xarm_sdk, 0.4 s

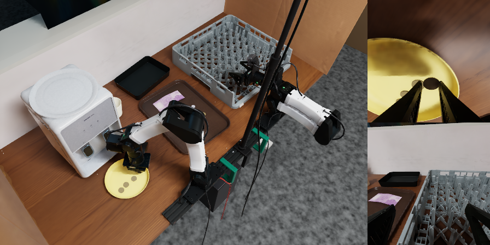R 242 -233 188, 99 11 -8, 11 -99 -2, 93. L 226 399 38, -1 1 -100, -77 -64 0, 23. Camera -302 672 1134, 42 -42 -80, -70 -71 1
right.set_servo_cartesian([241.9, -233.2, 187.9, -169.1, -85.2, -4.6])
right.set_gripper_position(850)
left.set_servo_cartesian([226.2, 399.4, 38.3, 180.0, 0.8, -49.9])
left.set_gripper_position(207)

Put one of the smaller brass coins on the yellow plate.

right.set_servo_cartesian([241.9, -233.1, 188.1, -169.1, -85.3, -4.5])
left.set_servo_cartesian([224.7, 403.5, 18.1, 178.8, 0.4, -50.0])
left.set_gripper_position(169)
